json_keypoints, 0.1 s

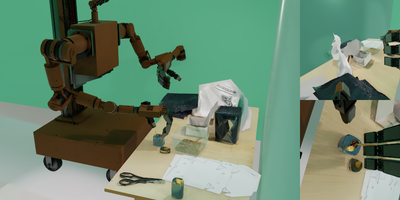R 431 -76 94, -13 10 -99, -79 60 17, 53, tips -132 -48 135, -153 -111 132, -129 -138 128, -107 -164 117. L 411 432 268, 93 2 -36, 15 -93 32, 121, tips -131 38 143, -217 178 106, -192 209 104, -162 233 93. Camera 982 -1742 915, -32 88 -34, 94 34 0
{"right": {"points": [446.6, -88.6, 212.0, 459.3, -97.9, 87.6, 401.7, -54.3, 100.0], "thumb": [-132.4, -48.1, 135.4], "index": [-153.2, -110.8, 132.4], "middle": [-129.4, -138.0, 128.2], "ring": [-106.6, -164.3, 117.5]}, "left": {"points": [299.5, 429.4, 310.9, 421.8, 366.1, 290.7, 401.1, 497.9, 244.9], "thumb": [-131.3, 37.7, 143.1], "index": [-216.8, 178.2, 106.3], "middle": [-192.3, 209.4, 103.8], "ring": [-162.0, 233.4, 92.7]}}

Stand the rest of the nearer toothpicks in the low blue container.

{"right": {"points": [433.3, -91.7, 206.7, 455.7, -96.9, 83.4, 397.5, -53.9, 92.6], "thumb": [-132.2, -47.8, 135.8], "index": [-152.7, -110.3, 131.9], "middle": [-129.0, -137.5, 127.7], "ring": [-106.2, -163.9, 117.5]}, "left": {"thumb": [-131.6, 37.6, 143.2], "index": [-216.0, 177.6, 107.1], "middle": [-191.5, 208.9, 104.6], "ring": [-161.3, 232.8, 93.4]}}
